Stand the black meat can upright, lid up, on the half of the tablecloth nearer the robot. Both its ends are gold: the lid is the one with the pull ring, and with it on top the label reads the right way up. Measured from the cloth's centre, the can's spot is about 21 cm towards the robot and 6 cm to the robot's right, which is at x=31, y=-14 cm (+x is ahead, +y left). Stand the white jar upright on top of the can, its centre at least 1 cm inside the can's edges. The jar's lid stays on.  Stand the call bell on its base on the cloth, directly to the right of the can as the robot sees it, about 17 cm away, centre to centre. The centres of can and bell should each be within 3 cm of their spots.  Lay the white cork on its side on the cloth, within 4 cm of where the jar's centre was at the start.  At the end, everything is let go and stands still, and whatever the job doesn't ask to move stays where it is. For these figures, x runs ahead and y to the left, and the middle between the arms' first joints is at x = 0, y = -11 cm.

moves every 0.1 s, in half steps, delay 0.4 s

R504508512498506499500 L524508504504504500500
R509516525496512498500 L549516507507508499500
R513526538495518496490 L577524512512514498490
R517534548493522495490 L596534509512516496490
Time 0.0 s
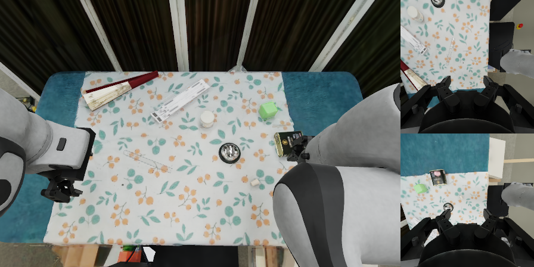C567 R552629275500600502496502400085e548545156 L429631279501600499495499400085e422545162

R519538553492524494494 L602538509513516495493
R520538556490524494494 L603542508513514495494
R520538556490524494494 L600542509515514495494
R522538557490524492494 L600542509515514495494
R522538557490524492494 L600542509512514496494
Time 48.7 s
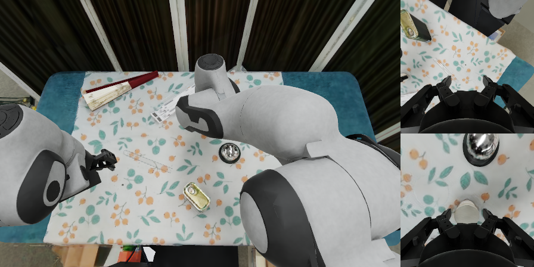C567 R505698350500600501429501429083e538571256 L426655283500600500412501452082e430540175

R502496496
R502496496
R502496496
R502496496
R502496496
R502496496
R502498496
R502498494
R502500494
R502500494
R502500494
R502500494498500499460
R502500496498500499460
R502500496498500499460
R501500498498500499460
R501500498498500499460
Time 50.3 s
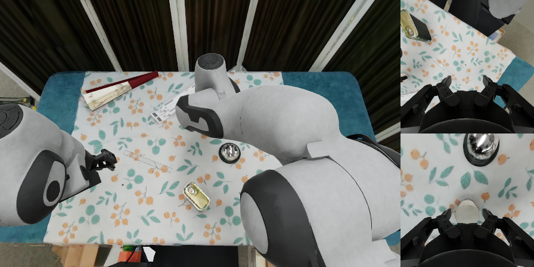C567 R505698350500600501429501429079e538570256 L426655283500600501412501452082e430540175

R501498498498500499460
R500498500500500500460
R500498500500500500460
R500498500500500500460
hold
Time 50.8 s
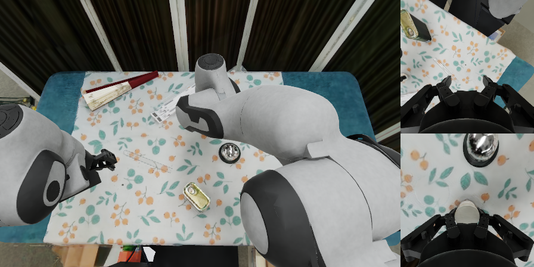C567 R505698349500600500429500429049e538570256 L426655283500600501412501452082e430540175

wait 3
R496474488
R495448474
R492440447
R489440422
R486450403
R484458392
R484462392
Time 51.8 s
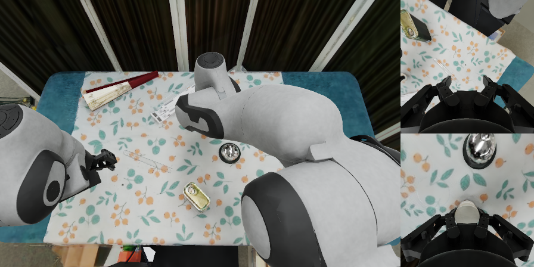C567 R505694348501600500430501429049e538567253 L426655283500600500412501452082e430540175

R482464395502502505490
R483464400504502506490
R482464402506502507490
R481464404506504507490
R480464406506504507490
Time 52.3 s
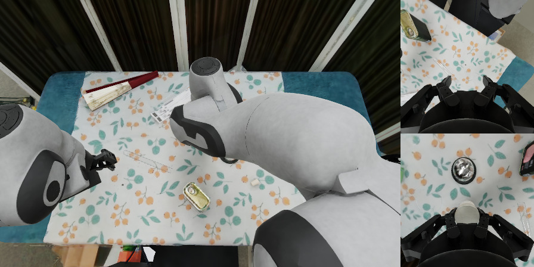C567 R504686331503600498430501428049e538556242 L426655283500600500412501452082e430540175

R478462405506504507490
R480462407506504507490
R480462407506502507490
R480462406506502507490
R481462408506502507490
